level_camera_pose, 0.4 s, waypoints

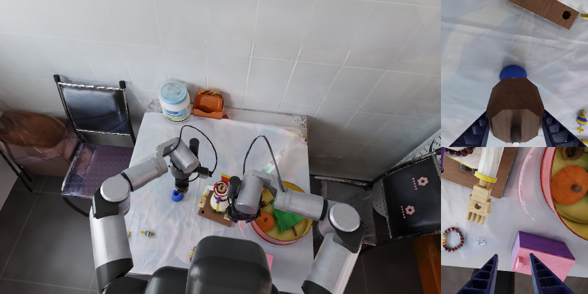R 107 1067 274, -3 100 0, 100 3 1, 37. L -142 1126 443, -5 100 -2, 6 -2 -100, 54. Camera 1264, 2 87 49, 100 -2 0
R527767318497600500600503501037 L465781361495600498506498400054

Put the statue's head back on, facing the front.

R529780294496598483596499473028 L486759359495600497487497401013
